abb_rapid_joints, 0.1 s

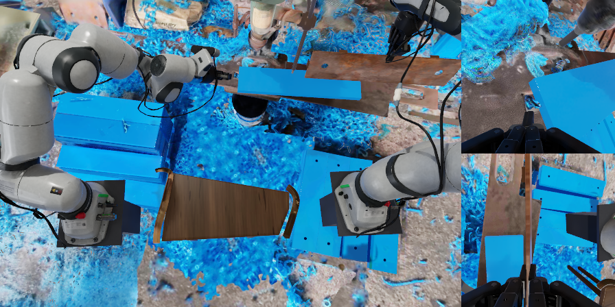R joints 21 -13 -28 -130 -5 103 92, 399 -561 258, -28 3 -96, -95 9 28, 6. L joints -17 48 -23 -118 29 202 -36, 479 -33 30, 27 -66 -70, -46 -73 51, 0. Camera -175 -17 1163, 28 -1 -96, -4 -100 0
T_ROB_R: MoveAbsJ [20.9,-12.7,-27.7,-130.5,-5.3,103.2,91.9], vmax, fine, tool0;
T_ROB_R: g_MoveTo 6.4;
T_ROB_L: MoveAbsJ [-16.9,48.3,-23.0,-117.7,28.9,201.8,-35.7], vmax, fine, tool0;
T_ROB_L: g_MoveTo 0.0;

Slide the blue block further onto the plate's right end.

T_ROB_R: g_MoveTo 0.0;
T_ROB_L: MoveAbsJ [-16.1,49.3,-23.7,-117.1,29.4,202.1,-35.1], vmax, fine, tool0;
